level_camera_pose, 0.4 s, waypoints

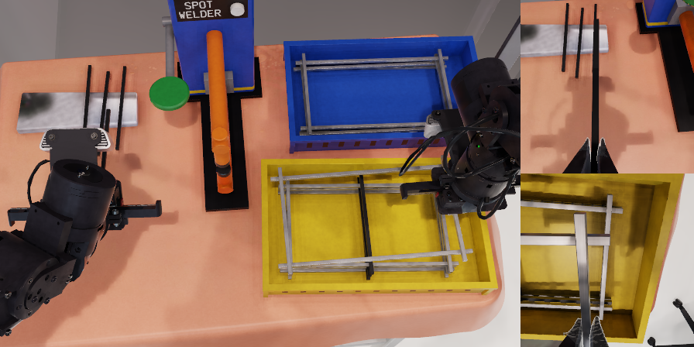R 254 751 292, 1 100 -1, 100 -1 8, 5. L -195 721 306, -2 72 69, 100 0 3, 5. Camera 868, 0 91 41, 100 -1 0
R564688323501600499600499508005 L451680326498572569600500503005

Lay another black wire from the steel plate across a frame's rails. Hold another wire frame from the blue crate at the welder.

R528687318499600500600501507000 L474682308496571570600499507000
